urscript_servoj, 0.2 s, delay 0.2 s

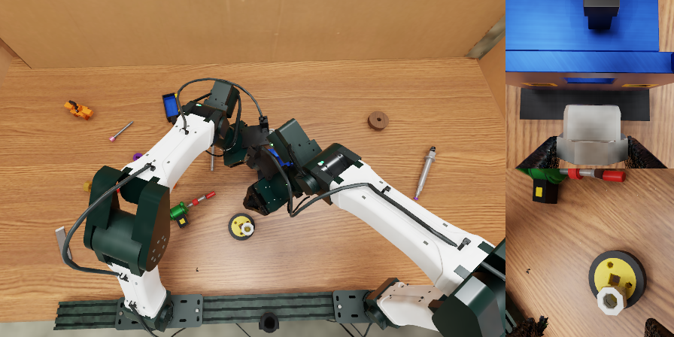R joints 37 91 68 -46 -30 5, 235 24 160, -5 57 -82, 58 -65 -49, 48. L joints -21 115 85 -45 28 61, 375 28 95, 5 -51 -86, -100 -9 -1, 31. Camera 62 39 785, 37 -2 -93, -3 -100 1
servoj([0.6420, 1.5931, 1.1839, -0.8013, -0.5247, 0.0952]) # right
rq_move(120) # right
servoj([-0.3682, 2.0131, 1.4856, -0.7929, 0.4823, 1.0618]) # left
rq_move(168) # left

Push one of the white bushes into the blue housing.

servoj([0.8729, 1.4754, 0.9326, -0.5825, -0.1799, 0.1493]) # right
rq_move(104) # right
servoj([-0.3695, 2.0188, 1.4827, -0.7745, 0.4798, 1.0546]) # left
rq_move(255) # left
